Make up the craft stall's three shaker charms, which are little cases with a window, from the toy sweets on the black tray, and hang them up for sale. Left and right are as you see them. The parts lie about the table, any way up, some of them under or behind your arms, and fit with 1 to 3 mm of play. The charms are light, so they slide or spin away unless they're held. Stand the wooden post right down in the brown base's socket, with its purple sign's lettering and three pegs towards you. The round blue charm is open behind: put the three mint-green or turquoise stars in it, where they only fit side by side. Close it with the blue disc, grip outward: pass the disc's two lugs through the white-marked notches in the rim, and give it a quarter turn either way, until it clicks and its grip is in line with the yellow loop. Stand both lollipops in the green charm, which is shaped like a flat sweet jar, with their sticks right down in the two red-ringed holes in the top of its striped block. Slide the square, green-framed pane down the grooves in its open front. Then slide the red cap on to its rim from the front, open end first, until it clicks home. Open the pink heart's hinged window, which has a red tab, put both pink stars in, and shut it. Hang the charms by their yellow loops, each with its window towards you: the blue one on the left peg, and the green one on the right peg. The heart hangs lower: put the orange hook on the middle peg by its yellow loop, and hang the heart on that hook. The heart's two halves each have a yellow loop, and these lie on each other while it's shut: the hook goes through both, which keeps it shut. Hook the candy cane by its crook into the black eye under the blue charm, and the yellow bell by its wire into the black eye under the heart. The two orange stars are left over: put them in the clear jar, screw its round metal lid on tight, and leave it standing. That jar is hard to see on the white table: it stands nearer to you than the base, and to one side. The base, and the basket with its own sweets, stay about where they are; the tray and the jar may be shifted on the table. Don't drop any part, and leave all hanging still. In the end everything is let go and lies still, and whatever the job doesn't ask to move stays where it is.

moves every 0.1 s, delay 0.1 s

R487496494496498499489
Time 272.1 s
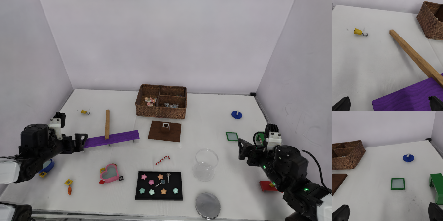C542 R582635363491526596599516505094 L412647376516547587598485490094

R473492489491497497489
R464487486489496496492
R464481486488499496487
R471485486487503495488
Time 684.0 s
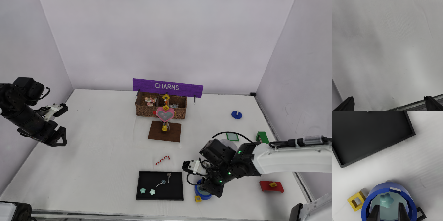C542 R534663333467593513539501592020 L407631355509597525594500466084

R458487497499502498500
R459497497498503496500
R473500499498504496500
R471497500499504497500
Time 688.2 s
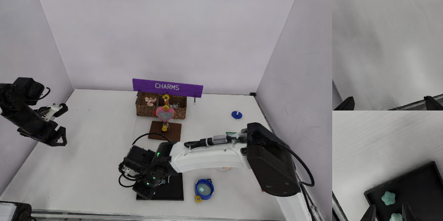C542 R483666330470595513542500591030 L407631355509597525594500466084

R502514500
R503514501
R503516502
R504517503
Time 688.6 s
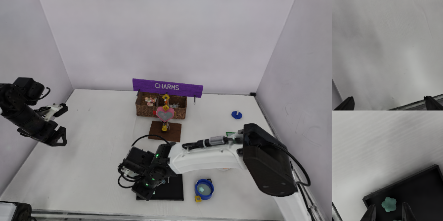C542 R483668330470594514542500591030 L407631355509597525594500466084

R504514502
R505511502
R505508501
R505507501
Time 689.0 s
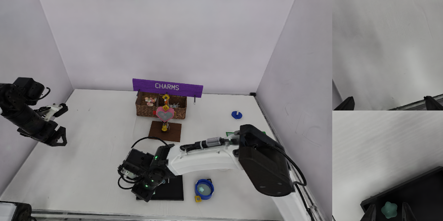C542 R482670330470594514542500591030 L407631355509597525594500466084

R505508501
R506508501
R505506501
R502503500
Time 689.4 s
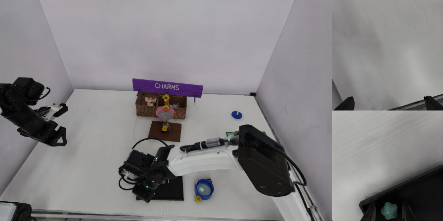C542 R483671330471595513542500591030 L407631355509597525594500466084

hold
hold
R502501500
R502501500
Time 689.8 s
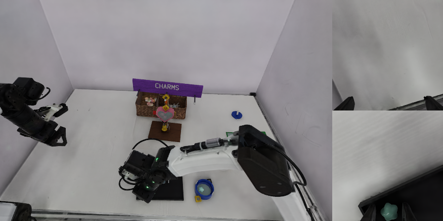C542 R483671330470594514542500591030 L407631355509597525594500466084

R502501500
R502501500
R502501500
R502501500
R502501500
R502501500
R502501500
R502501500
R502501500
R502501500
R502501500
R502501500
R502501499
R502501499
R502501500
R502501500
R502501499500500499482
R502501500500500499482
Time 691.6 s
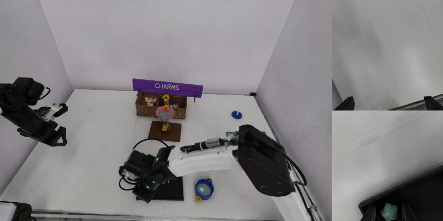C542 R483671330469594513542501591024 L407631355509597525594500466084

R502501499500500500488
R502501499
hold
hold
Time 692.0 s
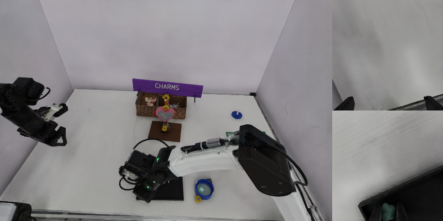C542 R483671330469594513542501591016 L407631355509597525594500466084

R502486499499500499506
R502471499
R501471500
R497472501
R490472502501500505500
